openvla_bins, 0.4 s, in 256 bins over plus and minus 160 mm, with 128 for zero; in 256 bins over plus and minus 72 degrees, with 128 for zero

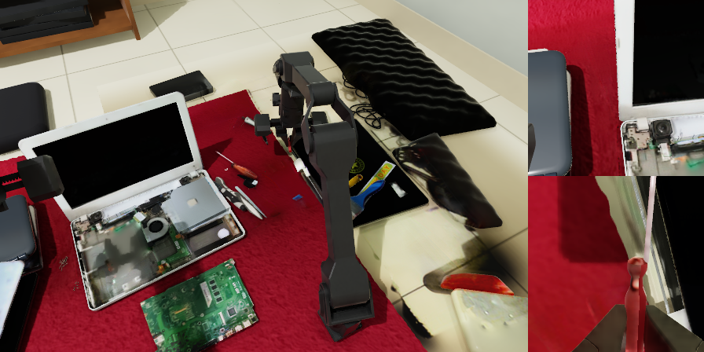R 69 -90 926, 0 62 79, 100 -5 4, 6. L -412 19 540, -31 -10 94, 91 -31 27, 86. Camera 707, 0 -64 -77

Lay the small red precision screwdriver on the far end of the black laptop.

161 120 135 128 159 164 2 128 128 128 128 128 128 255
